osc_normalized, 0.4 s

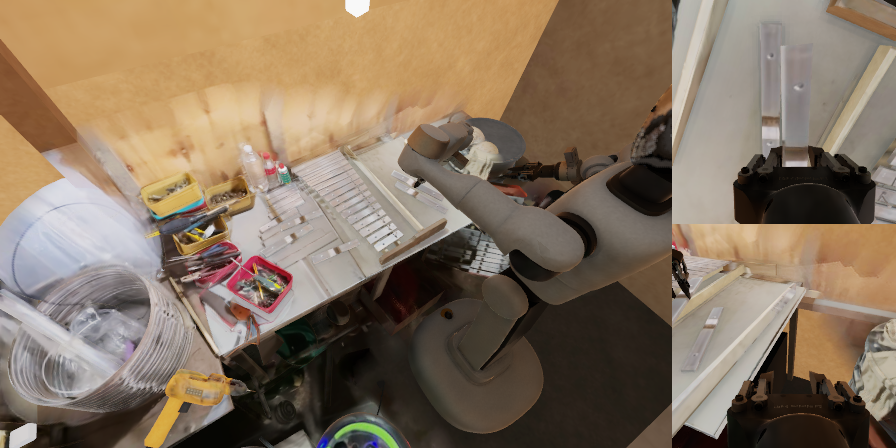R 385 -319 150, 77 28 -57, 34 -94 1, 45. L 541 22 112, 25 11 -96, -40 92 0, 33. Camera -75 755 1079, 51 -28 -81, -49 -87 -1

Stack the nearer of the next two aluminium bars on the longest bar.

[0.000, 0.000, 0.000, 0.000, 0.000, 0.000, 0.10, 0.004, -0.194, -0.262, 0.001, 0.001, -0.035, 0.99]
